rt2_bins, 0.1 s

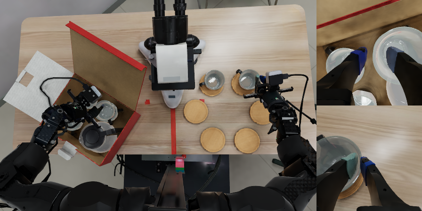R 371 -313 62, 80 13 -58, 16 -99 0, 5. L 269 273 100, 35 -36 -86, -76 -65 -4, 27. Camera 143 -4 926, 14 7 -99, 1 -100 -7

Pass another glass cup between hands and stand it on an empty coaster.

0 128 128 129 129 128 128 209 129 128 129 127 127 128 255
